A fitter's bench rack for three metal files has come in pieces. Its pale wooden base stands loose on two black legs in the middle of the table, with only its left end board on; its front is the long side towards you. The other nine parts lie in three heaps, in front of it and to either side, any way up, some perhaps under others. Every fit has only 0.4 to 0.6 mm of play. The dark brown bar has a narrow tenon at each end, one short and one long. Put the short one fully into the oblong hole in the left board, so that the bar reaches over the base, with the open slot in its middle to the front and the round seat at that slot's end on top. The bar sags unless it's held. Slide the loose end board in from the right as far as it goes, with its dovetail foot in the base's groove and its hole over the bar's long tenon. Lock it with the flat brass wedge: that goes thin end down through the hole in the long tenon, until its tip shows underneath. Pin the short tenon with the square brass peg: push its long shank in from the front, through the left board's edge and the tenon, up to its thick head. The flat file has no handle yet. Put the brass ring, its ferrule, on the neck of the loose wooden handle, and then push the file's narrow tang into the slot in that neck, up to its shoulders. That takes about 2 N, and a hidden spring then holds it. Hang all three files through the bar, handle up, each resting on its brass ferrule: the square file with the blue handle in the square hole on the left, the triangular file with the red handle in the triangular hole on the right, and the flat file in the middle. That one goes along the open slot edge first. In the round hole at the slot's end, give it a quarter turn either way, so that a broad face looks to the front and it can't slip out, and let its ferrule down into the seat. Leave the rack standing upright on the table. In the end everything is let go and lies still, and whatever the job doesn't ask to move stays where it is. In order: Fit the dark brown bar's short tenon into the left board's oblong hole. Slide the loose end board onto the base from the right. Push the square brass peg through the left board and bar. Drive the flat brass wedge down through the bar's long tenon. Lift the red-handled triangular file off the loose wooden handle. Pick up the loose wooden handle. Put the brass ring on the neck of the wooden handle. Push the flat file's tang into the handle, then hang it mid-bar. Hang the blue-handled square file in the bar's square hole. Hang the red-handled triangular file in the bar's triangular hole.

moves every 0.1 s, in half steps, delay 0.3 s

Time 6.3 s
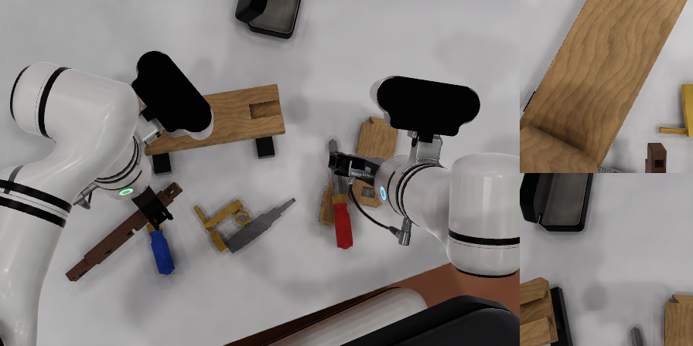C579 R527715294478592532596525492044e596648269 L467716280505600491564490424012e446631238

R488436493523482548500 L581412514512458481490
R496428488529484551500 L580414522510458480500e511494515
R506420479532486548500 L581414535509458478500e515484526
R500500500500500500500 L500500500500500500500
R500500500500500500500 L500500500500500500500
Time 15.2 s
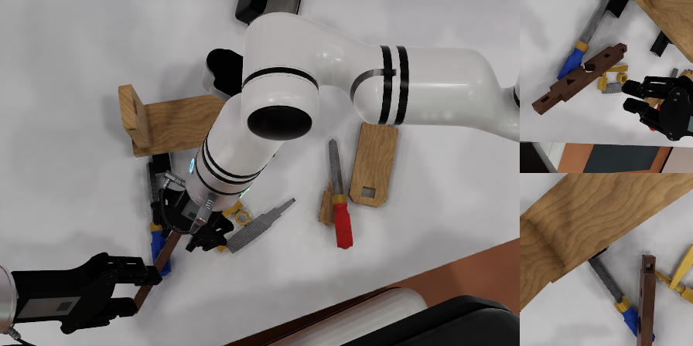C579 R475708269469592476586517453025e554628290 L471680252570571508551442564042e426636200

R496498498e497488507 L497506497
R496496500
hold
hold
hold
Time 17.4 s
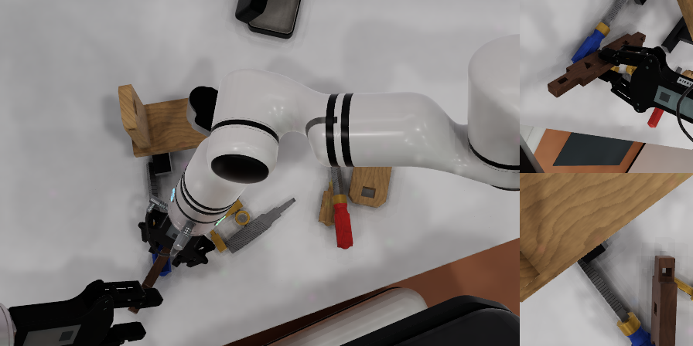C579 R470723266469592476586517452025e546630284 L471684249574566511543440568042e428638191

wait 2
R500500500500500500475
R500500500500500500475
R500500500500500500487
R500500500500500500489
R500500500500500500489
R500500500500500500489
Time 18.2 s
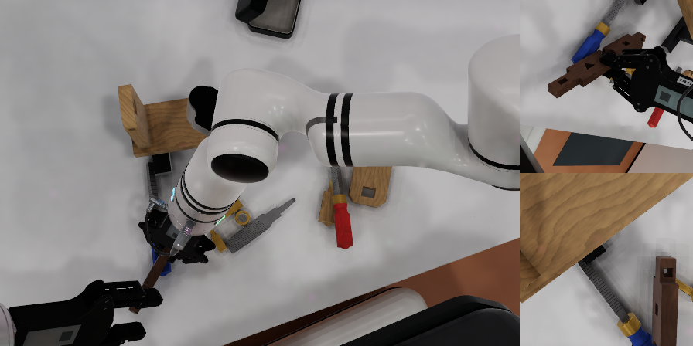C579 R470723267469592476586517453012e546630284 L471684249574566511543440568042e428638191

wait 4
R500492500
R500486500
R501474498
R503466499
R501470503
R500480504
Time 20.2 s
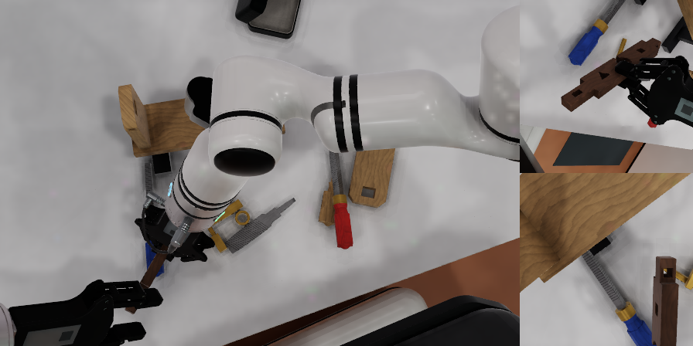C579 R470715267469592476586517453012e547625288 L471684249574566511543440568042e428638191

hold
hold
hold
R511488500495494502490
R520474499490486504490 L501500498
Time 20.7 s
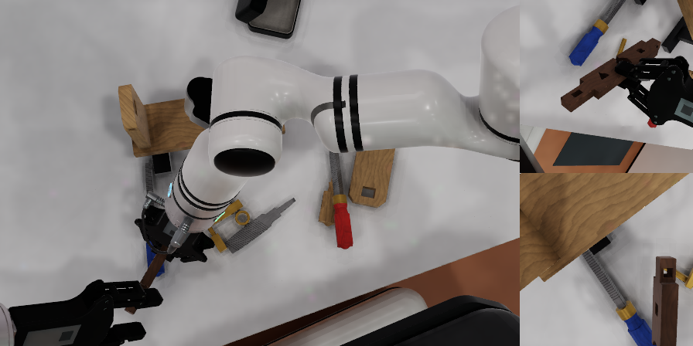C579 R470715266469592476586517453012e548625288 L471684249574566511543440568042e428638191

R533452503482476508490
R541432500475466514490
R542412504473464524490 L500496500
R538396496471462529490 L499494502
R531388498474466537490 L501482507498502499500
R525384497477468545490 L504470512496504500500e478476523
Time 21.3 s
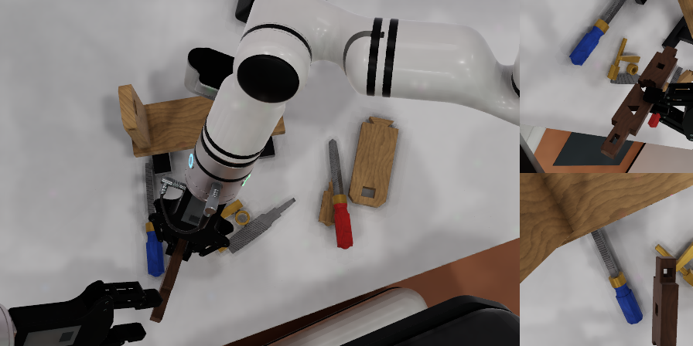C579 R477700265467582452594523476012e555623293 L471684249574566511543441568042e427637192

R524384504482470549490 L505442530495508502500e467460549
R522384505485474552490 L505420545494510504500
R521396506488478549490 L511402563495514507500
R522408509491482544490 L511396574493514506500
R517432507493488532490 L514410577491516505500
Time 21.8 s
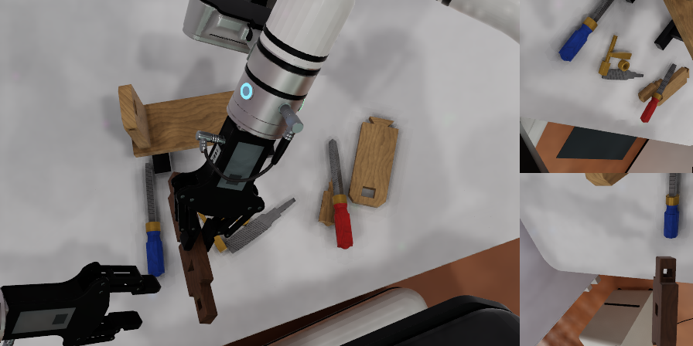C579 R483669265457554428580560497012e564622297 L472673255574567505546445570042e423630202

R511454505495492522490e501504498 L514428571491516507500e514400618
R507480503498496510490e497506497 L510452554493514506500e521416586
R504500500 L507468542494510504500
R503504499 L506486517495504502500
L505494504
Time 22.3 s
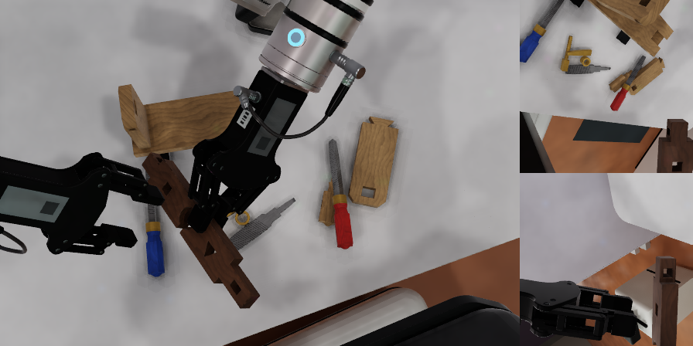C579 R486653266452539421561579501012e567621298 L474654271570571492556452568042e422613227

hold
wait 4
L507508499
L514516497
L523524496
L528528496501502498500
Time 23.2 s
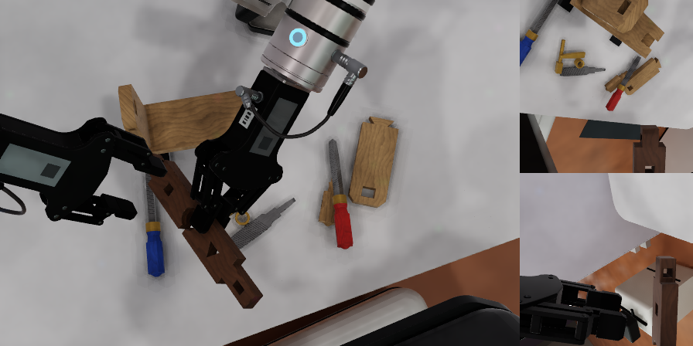C579 R487653266453538421561579502012e566621298 L475651275569572488558455568042e425606235

L525526497
L520522499e495508491
L513514499e493500491
L506506500
L504504502
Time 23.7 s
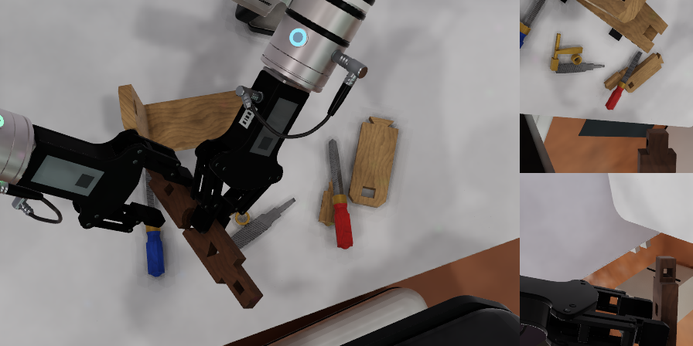C579 R487653266453538421561579501012e566622298 L481658274570571488559454567042e426611233

hold
hold
hold
hold
L500500500500500500460
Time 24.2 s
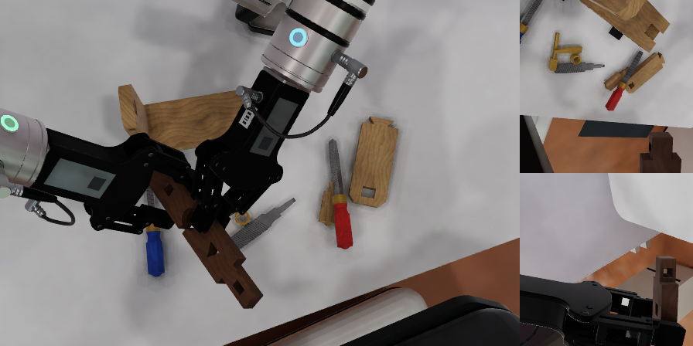C579 R487653266453538421561579501012e566622298 L482658274570571488558454567042e425611233

L500500500500500500460
L498500499499500502471
L498500499499500502471
L500500500500500500471
hold
hold
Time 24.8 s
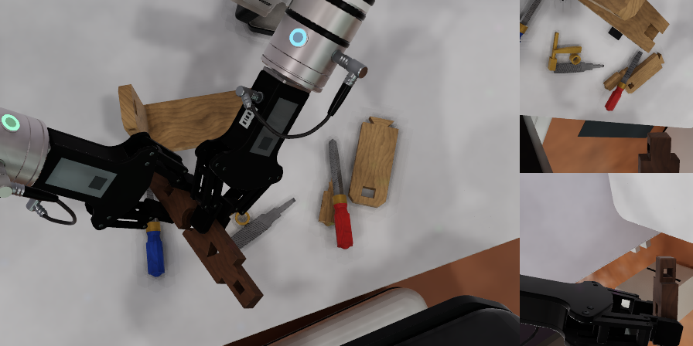C579 R487653266453538421561579502012e566622298 L482658274570571488558454567030e425611233

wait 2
R501500498500500500514
R503500499500500500511
R503500499500500500508 L501500498
R500500500
R501500503
R502498505
R509492515
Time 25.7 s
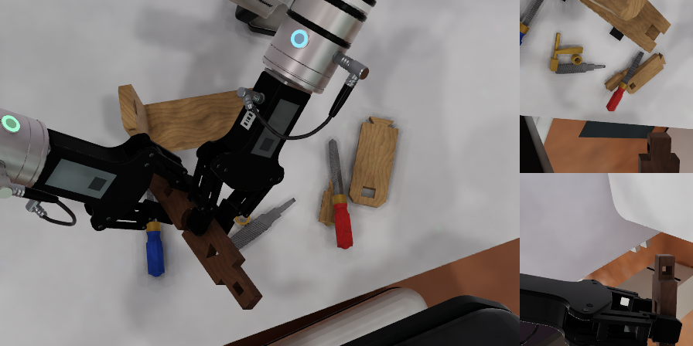C579 R487653266453538421561579501022e567621298 L482659274569571488559454567030e425611232

R514488523
R527486539500504500500 L499502502499498502490
R540486549500508500500 L500504504
R559494563501516498500 L500516517494488510490
R573502571500522496500 L499526528488480519490
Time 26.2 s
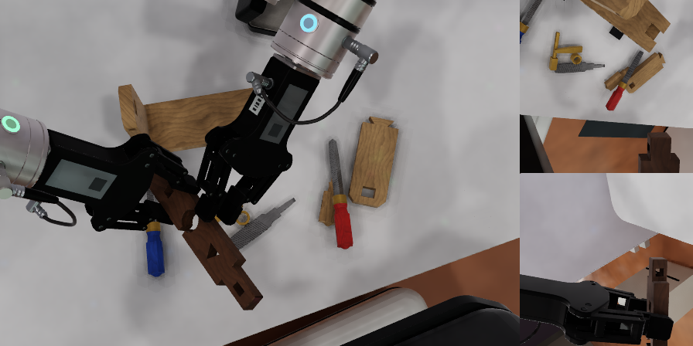C579 R489652270452538421562579501022e568620299 L482659274569571488558454567030e425611233

R587510577500530494500 L502540544485470526490
R593514579500532494500 L503550557480460533490
R586516576500532496500 L503556562479456535490
R578512564500528496500 L504558564481454536490
R557508545499520497500 L501558565484450534490
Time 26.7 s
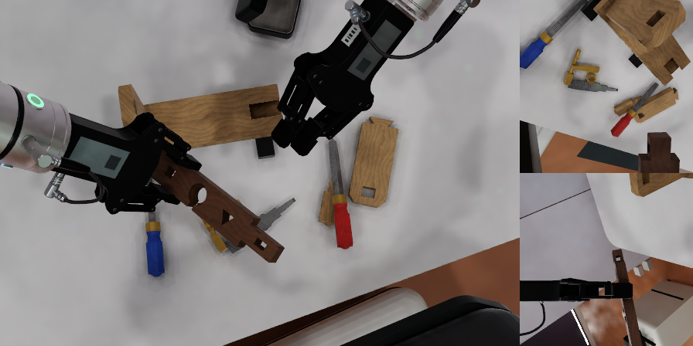C579 R509653289438541433563576488022e586619300 L482667282557582493546475585030e429610237

R538504533501514498500 L503556566488450534490
R518500514 L501554561491452533490
R507498505 L503552557492456529490
Re493502501 L497540544495466522490
L494528530498476516490
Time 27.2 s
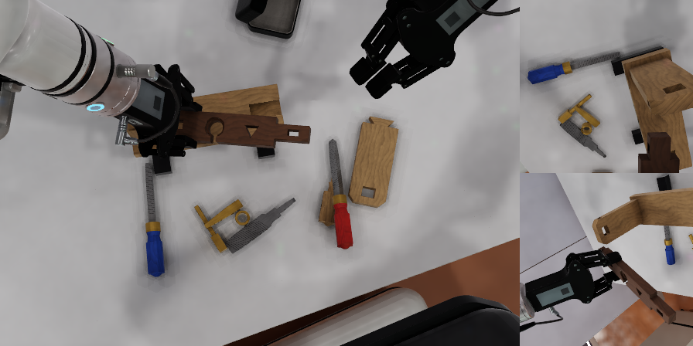C579 R522655299429543443563575478022e598618297 L482681297534594500508497600030e439607246

L491514516500488511490
L493504508500496504490
L494502504
hold
hold
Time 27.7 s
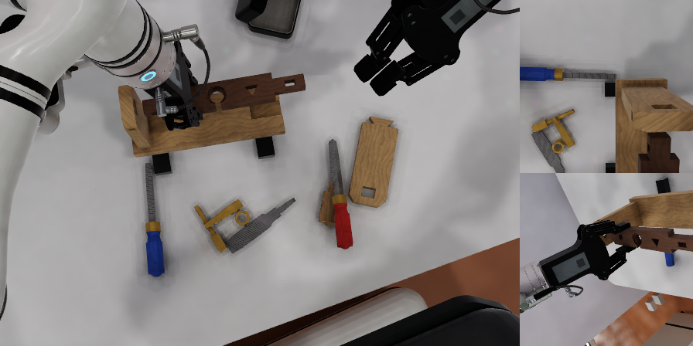C579 R522655300429543444563575478022e599619297 L480688306518598503484500599030e450606253

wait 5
L498500499
L494500498502502501490
L492500499
L489500500
L494500500
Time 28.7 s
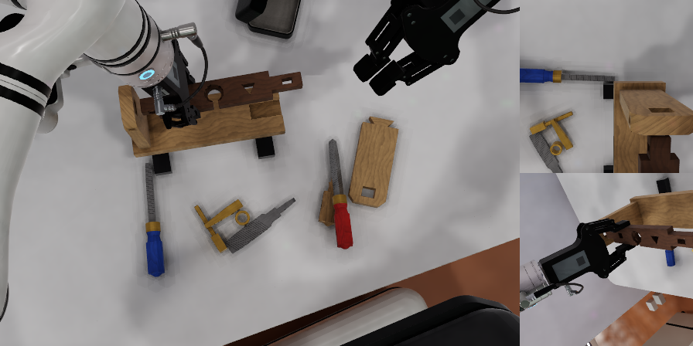C579 R522655300429543444563575478022e599619297 L480688306518598503484500599030e450606253

hold
hold
L496500498
L496500498
L496498498
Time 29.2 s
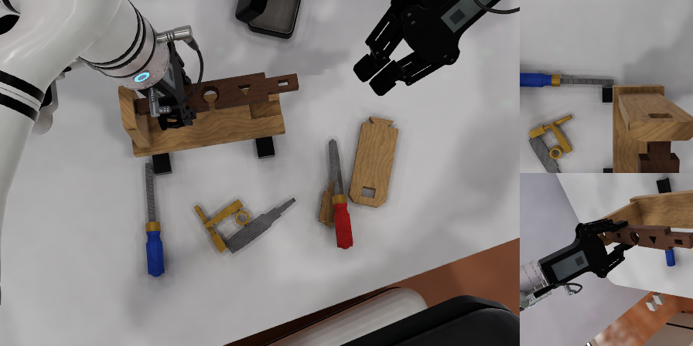C579 R522655300429543444563575478022e599619297 L479688306518598504485499599030e449606252

L498498499
L496500498
hold
L496502498
L496502498
L496500498
hold
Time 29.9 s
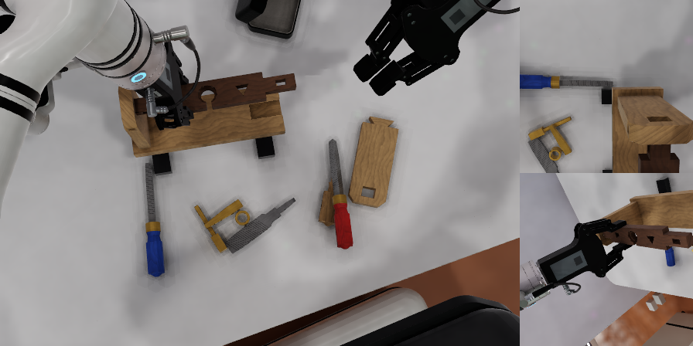C579 R522655300429543444563575478022e599619297 L478688306518598504485499599030e448606252

hold
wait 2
L494500498
L488500497499502502490
L484500496
L484500498
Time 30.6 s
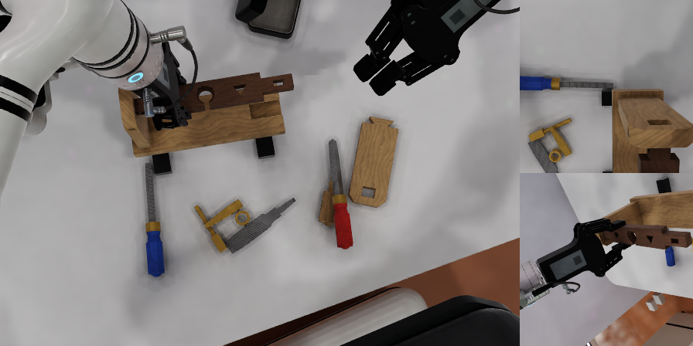C579 R522655300429543444563575478022e599619297 L477688306518598504484499599030e448606252

L487500499
L494500500
hold
hold
hold
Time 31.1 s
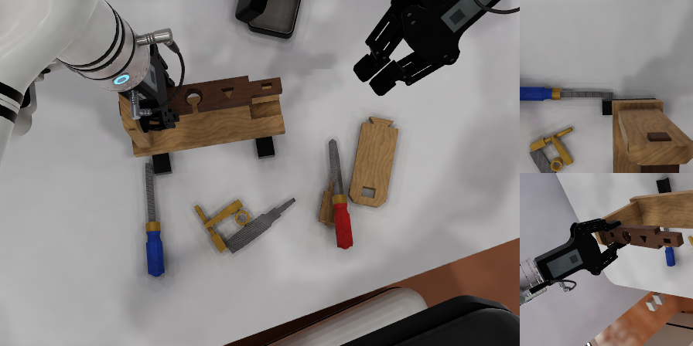C579 R522655300429543444563575478022e599619297 L474688305517598503485499599030e447606251

hold
R503514497505502493532 L500500500498500499490
R504528495510504487532
R510552496520508478520
R514570493528510468500
R518586492535514462500
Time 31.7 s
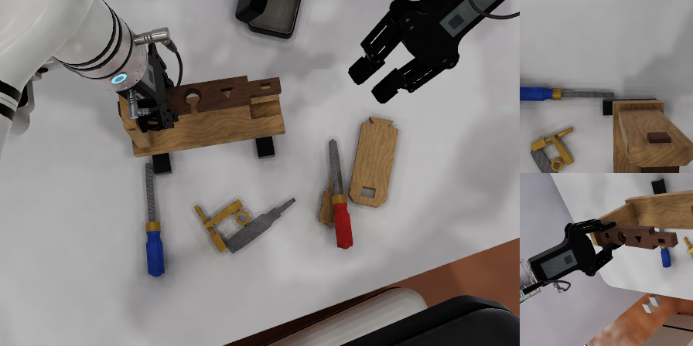C579 R523656299430546445565573479041e601619296 L474688305518598503485500599030e447606251

R519594490539516458500
R522596489540516456500
R518592492541514458500
R518590492543514459500
R515588491542512461500
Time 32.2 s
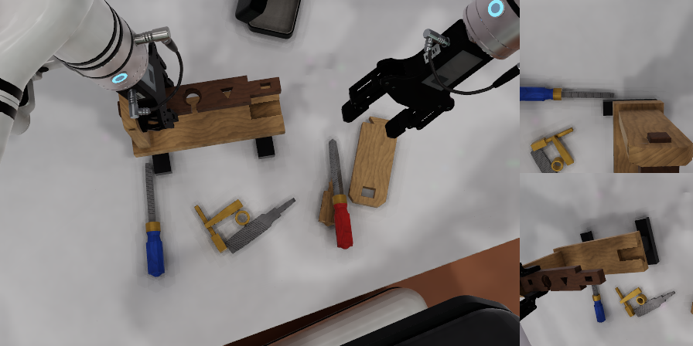C579 R527680295450583474587548487053e610621290 L474688305517598503485500599030e447606251

R509586489542510461500
R511586485542510461500
R502576484538508466500
R500568483533506468500
R499548487524504478500
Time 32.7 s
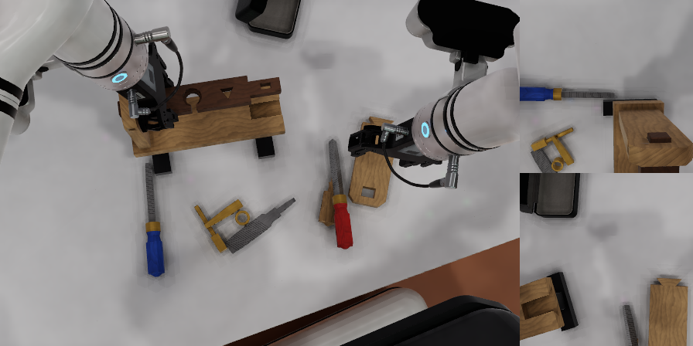C579 R533703293483598510597518484053e600626292 L474688305517598503485500599030e447606251

R495532485516502487500
R498516495507502492500
R496502494
hold
hold
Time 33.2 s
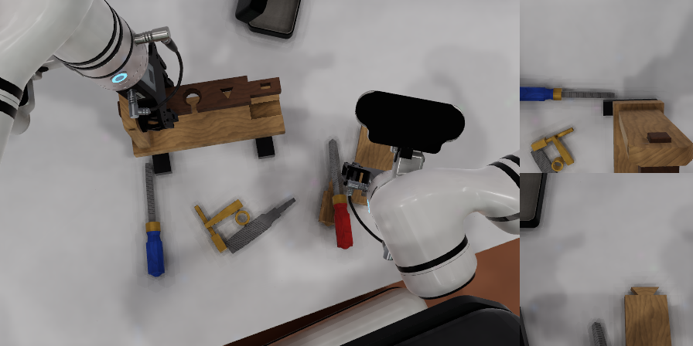C579 R535717290506594533598501480053e576639287 L474688305517598503485500599030e447606251

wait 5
R502514512
R504526523
R509542536
R509552542
R509546530
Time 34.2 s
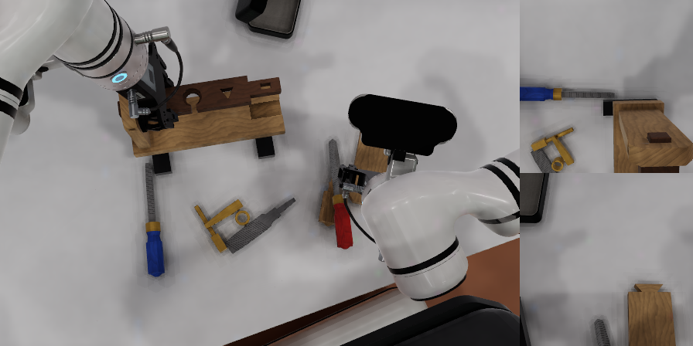C579 R535719292506594532598500480053e576639287 L474688305517598503485500599030e447606251

R505536515
R501524507
R499514502
R501506503
hold
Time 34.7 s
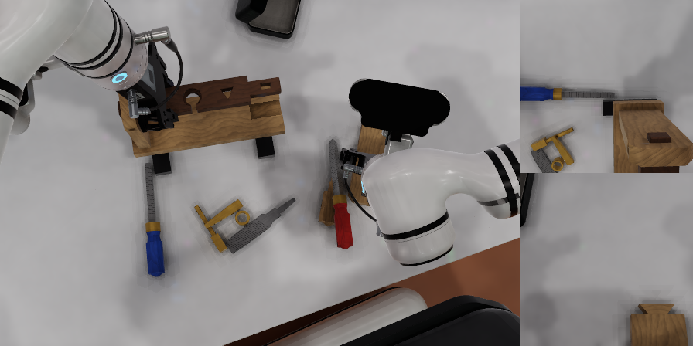C579 R536729298507594533598500480053e579640287 L474688305517598503485500599030e447606251

hold
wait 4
R502500501502500501460
R500500500500500500460
R499500497500500500460
R498500499500500500460
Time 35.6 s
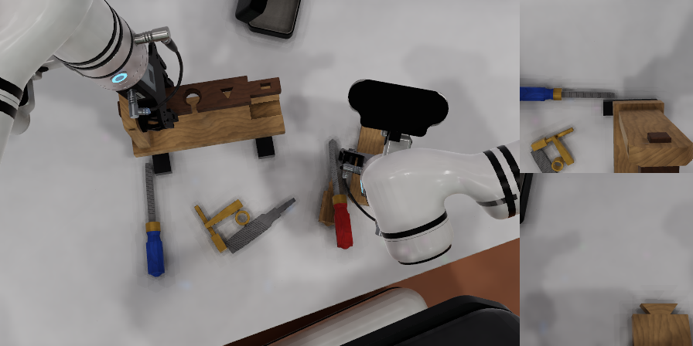C579 R536730298506594533598501480047e579640286 L474688305517598503485500599030e447606251

R498500499500500500460
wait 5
R500494500
R501486498
R497476503499504508490
R493468508498510516490
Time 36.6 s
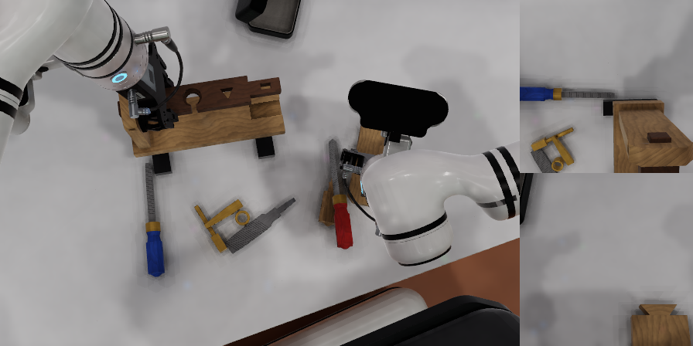C579 R536730298506594533598500480048e580640286 L474688305517598503485500599030e447606251

R490466513492518529490
R484466513487524542490
R484466519482532549490
R479468520476536553490
R478470521472534553490
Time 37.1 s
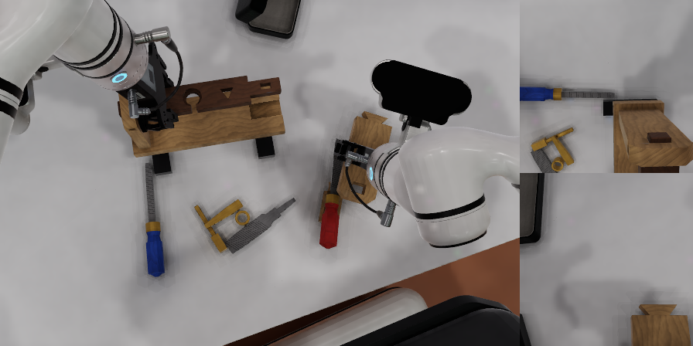C579 R531722299488595527593520469048e592637286 L474688305517598503485500599030e447606251

R480470518470534553490
R479468520464534550490
R478468517460530551490
R473464524456530549490
R474464522451530545490
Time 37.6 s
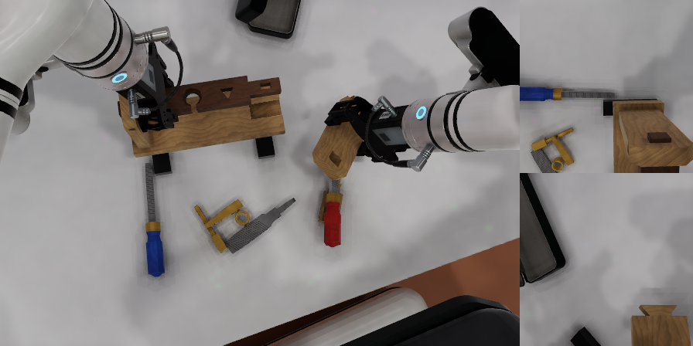C579 R524714303453587513565545438048e613633279 L474688305517598503485500599030e447606251

R468460521447528545490
R466464510442522546490
R462464504444516542490
R458462502447510539490
R461466501459504531490
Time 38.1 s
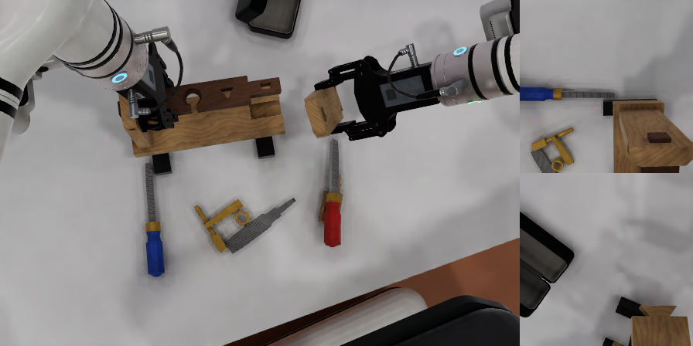C579 R518706309422562497529532410048e616633276 L474688305517598503485500599030e447606251

R462472497469502522490
R471480497484500513490
R480490496493500506490
R492496499
hold
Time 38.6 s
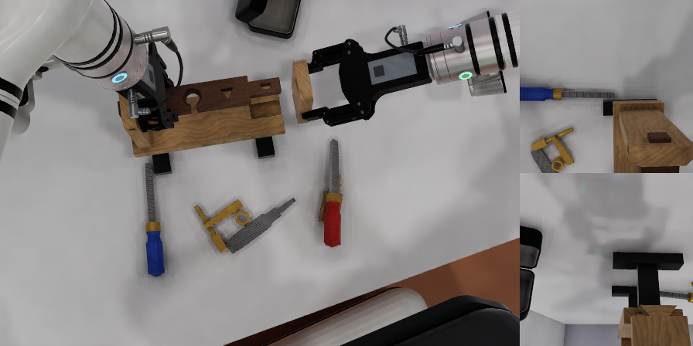C579 R509699311408535485516501401048e601640280 L474688305517598503485500599030e447606251

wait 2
R498500499
R496500498 L500498500500498500490
R494500500
R494500500
R494502498
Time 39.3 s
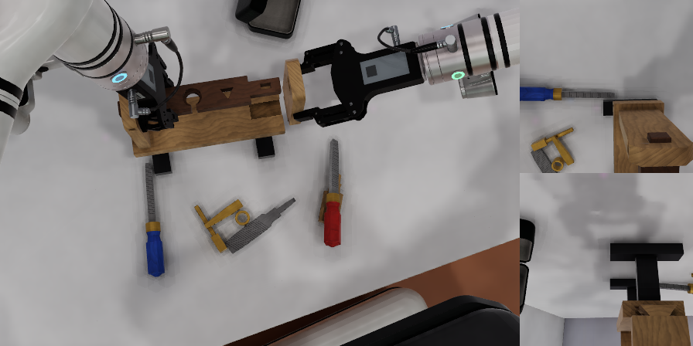C579 R508698310407534485516500401048e599640281 L474688305517598503485500599030e447606251

hold
R496500498
hold
R499502497
R497502497
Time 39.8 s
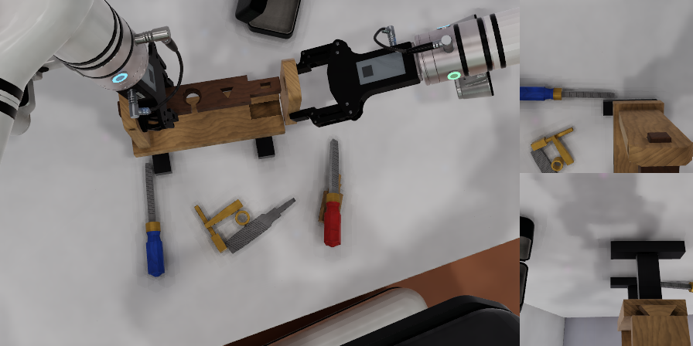C579 R507698310407534485516500401048e598641281 L474688305517598503485500599030e447606251

R497502497
R499500497
R496500498
hold
hold
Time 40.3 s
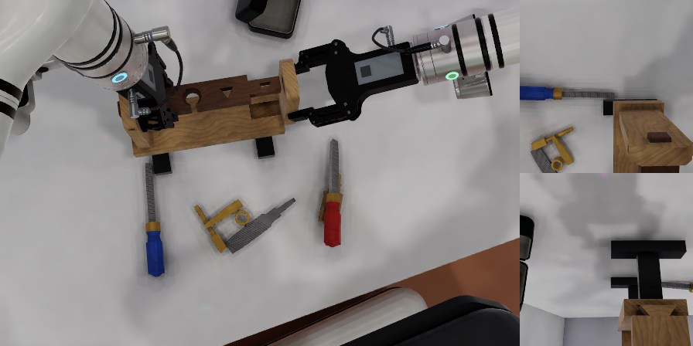C579 R506698310407534485516500401048e598641281 L474688305517598503484500599030e447606251

R496500498
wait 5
R496500498
R496500498
R496500498
R496500498
R496500498
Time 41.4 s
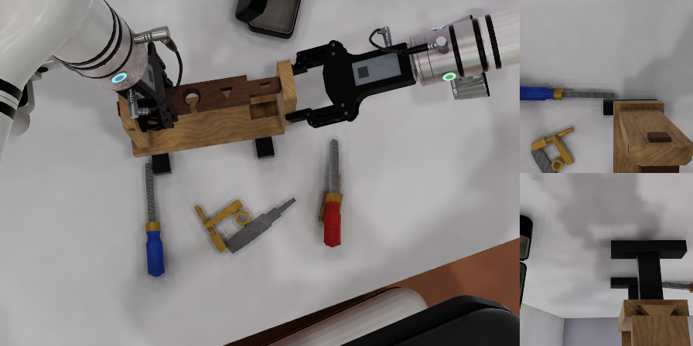C579 R506699310407534485516500401048e598641281 L474688305517598503484500599030e447606251

R496500498
R494500500
R494500500
R494500500
R494500500
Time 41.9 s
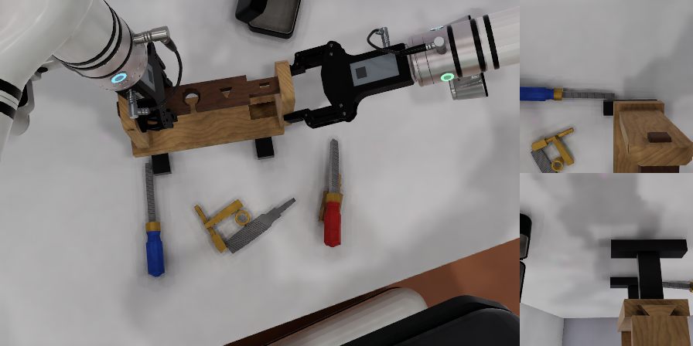C579 R505699310407534485516500401048e598641281 L474688305517598503484500599030e447606251

R492500499
R492500499
R492500499502500501490
R490500498 L502500501501500498514
R488500497 L502500501501500498511
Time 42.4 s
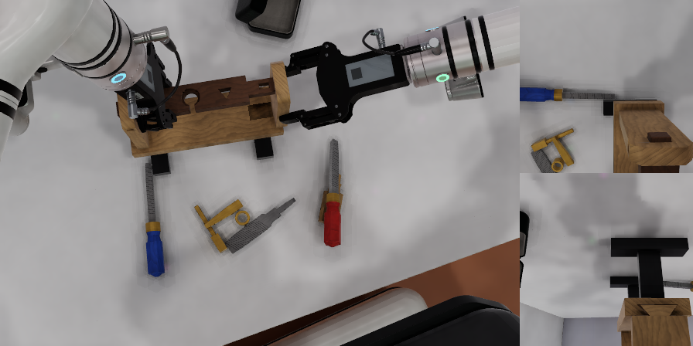C579 R504699310407534485516500401048e597641281 L473688305517599503484500599030e447606251

R487500499 L497500501500500500509
R487500499 L492504499
R486500498 L494502498
R486500498 L496502498
R487500499
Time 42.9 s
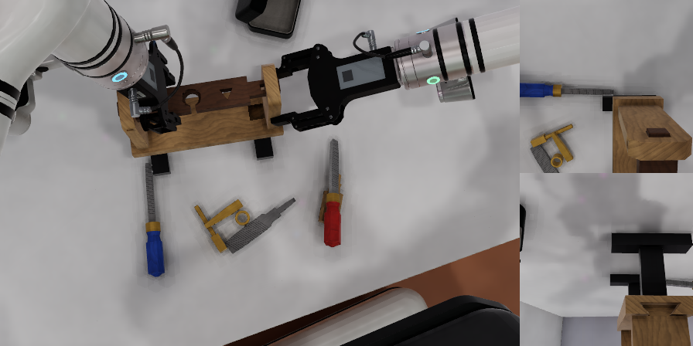C579 R501699309407534485516500401048e596642280 L474688305518598503484500599040e447606251

R487500499
R489500500
R491500501
R494500500
R494500500
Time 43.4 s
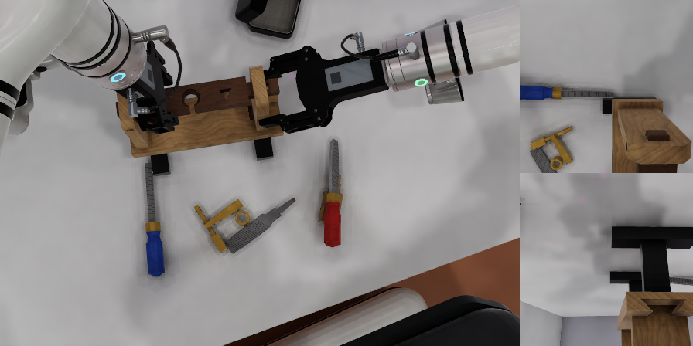C579 R498699309407534485516500401048e595642280 L474688305518598503484500599040e447606251

R496500500
hold
hold
hold
hold
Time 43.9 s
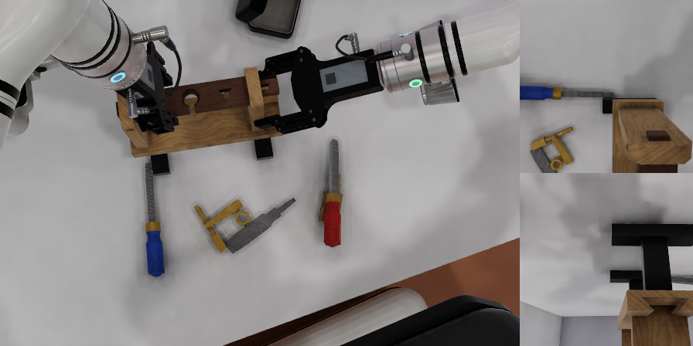C579 R497699308407534485516501401048e595642280 L474688305518598503484500599040e447606251

hold
R500500500500500500514
R501500498500500500512
R501500498500500500510
R506504502
R507502503 L498494499
R509500504 L498488499
R519496506 L499474497
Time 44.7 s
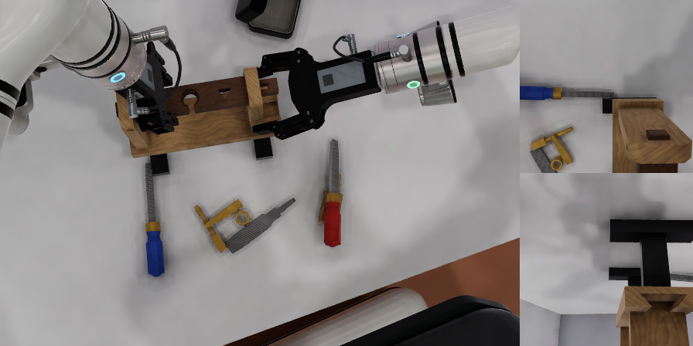C579 R496698308407533485517501401058e595642280 L474688305518598503484500599040e447606251

R530490506 L500462494500504500500
R548482509 L507464473504518502500
R560478512 L517468453505528504500
R556470512501500492500 L525500422502542505485
R544460509502500484500 L535524404504556506485
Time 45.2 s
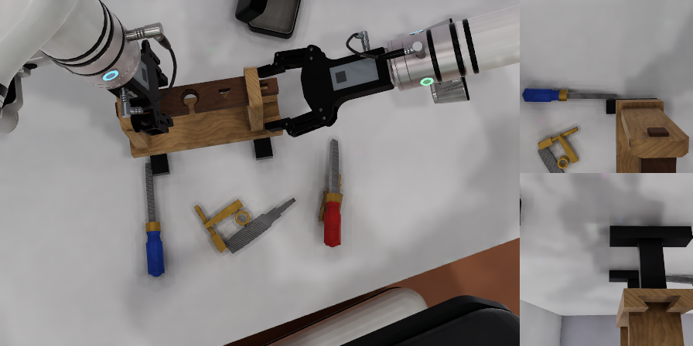C579 R501697309407534485516500401058e599641280 L473683303517599502488500599040e445604250

R517456507509500467500 L538552397503562508490
R497454503511500453500 L538568401505564509500
R462448502515498448488 L537584416503566508500
R442454504519498443488e435364607 L531594430501568507500
R428458503520494456492e397398588 L523588455500562504500e522554488
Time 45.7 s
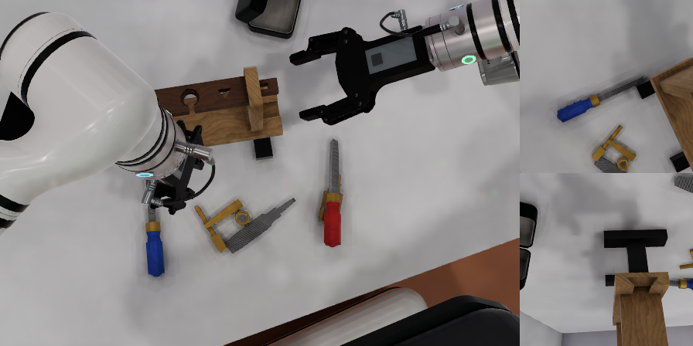C579 R508686308417553485516496401058e608627285 L483690279510599500540496591025e437612244

R426472500516492466500 L516580472498554504500e523548490
R445492493508494480500 L507560488499536502500
R456498491505496493500 L506540496500526500500
R484506496 L501520503502512501500
R494500498 L504506502
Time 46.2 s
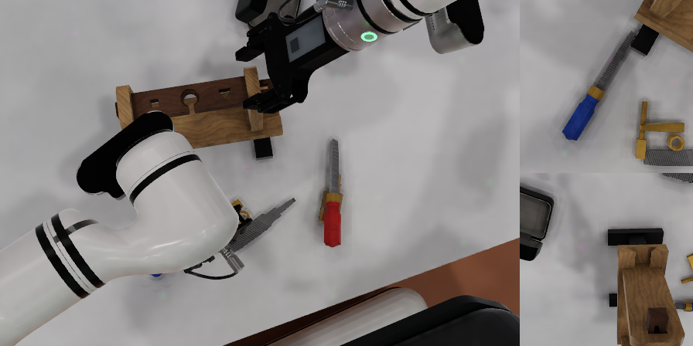C579 R491678308441580490516500401047e594605303 L487711267504600496582500558025e440622241

hold
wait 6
L498518506
L494538509
L492546510
L494546510
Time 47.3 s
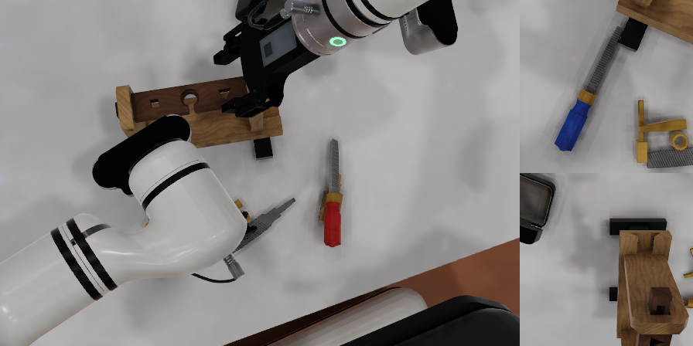C579 R489679307443581491516500401047e589603304 L487714268503600496585499553025e442624241

L495528507
L500508500
hold
hold
hold
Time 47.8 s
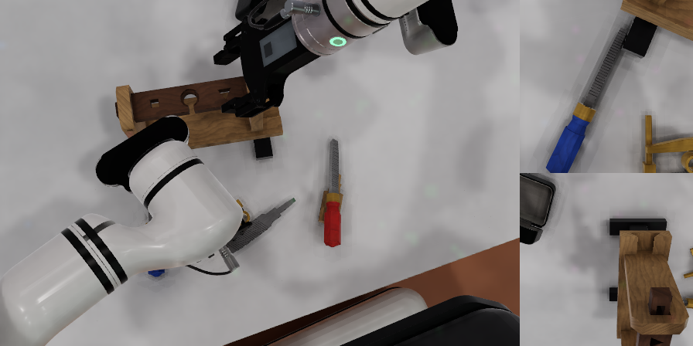C579 R489679307443581491516500401047e589603304 L486723270503600496584499553025e444628240

L498504499
L498508499
L498512499
L500514500
L500514500
L500512500
L498512499
L498512499
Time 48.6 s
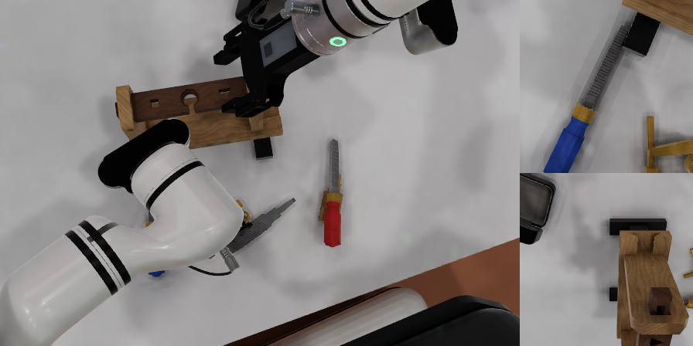C579 R489679307443581491516500401047e589603304 L486726270503600496585499553025e445629239

L500512500498502499500
L500512500
L503506499
hold
hold
